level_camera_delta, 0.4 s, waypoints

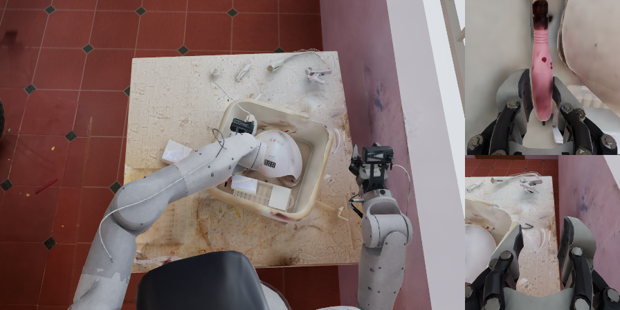R 351 986 403, -2 23 97, 100 0 3, 41. L -11 1159 419, -13 97 21, 94 19 -27, 22. Camera 1206, -1 93 36, 100 1 0

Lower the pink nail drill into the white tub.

R500500500500500500499 L500511501500500500489
